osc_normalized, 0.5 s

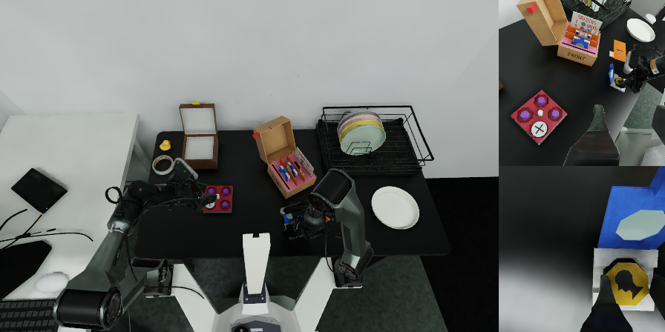R 170 -172 23, 29 8 -95, 26 -96 0, 39. L 202 127 311, 30 -70 -65, -78 -57 25, 49. Camera -167 10 1078, 51 -2 -86, -5 -100 -1

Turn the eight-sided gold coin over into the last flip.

[0.001, -0.002, -0.008, 0.003, -0.008, 0.004, 0.33, 0.000, 0.000, 0.000, 0.000, 0.000, 0.000, -0.01]
